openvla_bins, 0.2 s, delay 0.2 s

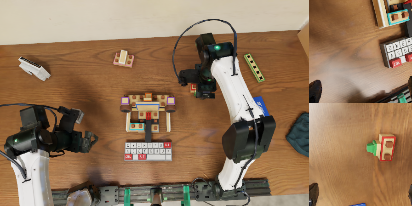R 186 -64 807, 3 31 95, 3 -95 31, 91. L -247 119 721, 35 4 94, 93 12 -35, 92. Camera 911, -1 -35 -94

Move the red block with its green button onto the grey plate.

130 124 147 130 128 128 253 127 128 128 126 129 126 253
